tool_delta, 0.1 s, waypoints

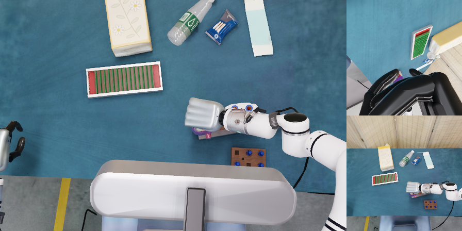R 90 994 160, 8 93 -35, -96 17 24, 14, tips -20 105 107, -41 119 136, -43 79 92, -54 79 74, -68 84 61. L -414 931 125, 62 67 40, -6 -47 88, 16, tips 28 98 114, 53 114 133, 49 78 87, 63 78 74, 72 83 55. Camera 1117, 0 98 19, 100 0 0

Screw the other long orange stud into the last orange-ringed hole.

R499494505470502491486t500500501i500501500 L499500500501500501502t500500500i500499500r500500500
